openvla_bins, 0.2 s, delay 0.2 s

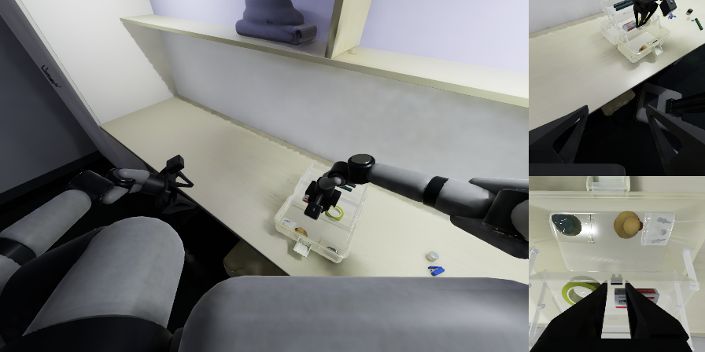R 192 116 713, 0 71 71, -85 -37 38, 27. L -230 59 625, 71 32 62, 32 64 -70, 90. Base. Camera 683, 0 -71 -71

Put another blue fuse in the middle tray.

127 126 125 128 126 129 81 128 128 128 128 128 128 254 128 128 128
